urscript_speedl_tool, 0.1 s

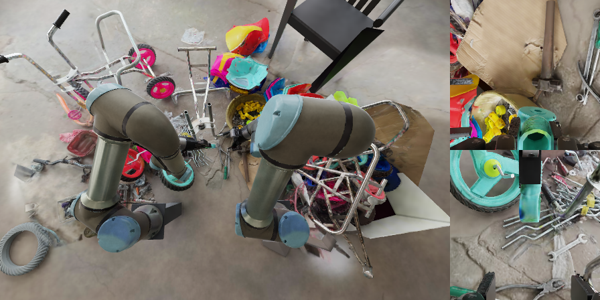R 32 942 270, -54 84 -8, -14 0 99, 67. L -98 941 249, 70 71 10, -70 70 -10, 27. Camera 1290, 1 97 23, 100 -1 0

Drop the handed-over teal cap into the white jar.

speedl(in_tool([0.002, 0.004, -0.117, -0.02, -0.03, -0.01]), a=5) # right
rq_move(1) # right
speedl(in_tool([0.013, 0.178, -0.220, -0.24, 0.01, -0.01]), a=5) # left
rq_move(255) # left
